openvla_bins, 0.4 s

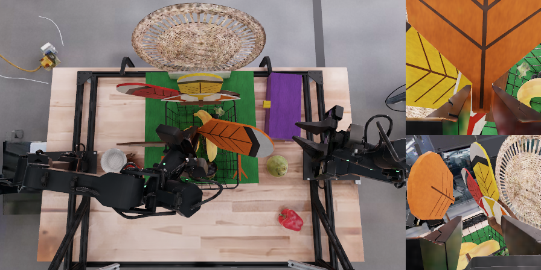R 228 -8 554, -94 -34 5, 33 -87 36, 31. L -20 -7 584, 46 -72 52, 24 66 71, 16. Camera 920, 1 -13 -99

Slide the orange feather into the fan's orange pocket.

128 128 128 128 128 128 101 148 109 134 142 135 107 0
